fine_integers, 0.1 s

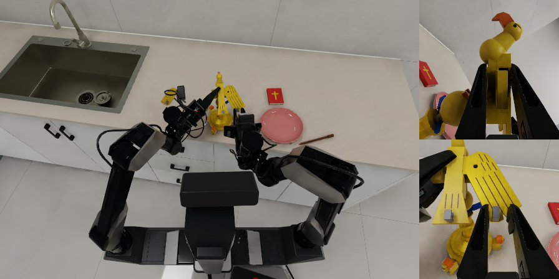R 354 -100 167, 100 7 2, 7 -100 0, 17. L 435 -31 183, 61 -72 32, -52 -7 85, 24. Camera -115 -7 798, 50 1 -87, -2 -100 -2
35437,-9987,16651,-21642,-707,-22071,1655,43502,-3125,18280,13021,1633,9977,2400

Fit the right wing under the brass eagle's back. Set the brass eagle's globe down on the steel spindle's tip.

34088,-11376,17278,-22175,36,-21531,1646,43528,-3108,18279,13025,1619,10001,0
